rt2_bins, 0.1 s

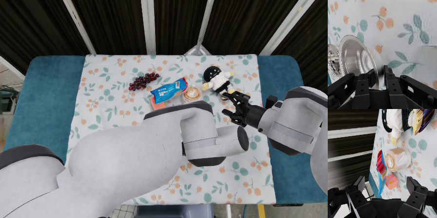R 560 -212 164, 54 69 -49, -45 -26 -86, 76. L 377 -20 69, -2 57 -82, -11 -82 -56, 9. Camera 253 5 865, 36 2 -93, 7 -100 0

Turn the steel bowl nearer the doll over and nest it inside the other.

0 128 128 128 128 128 128 27 127 129 127 131 128 128 255
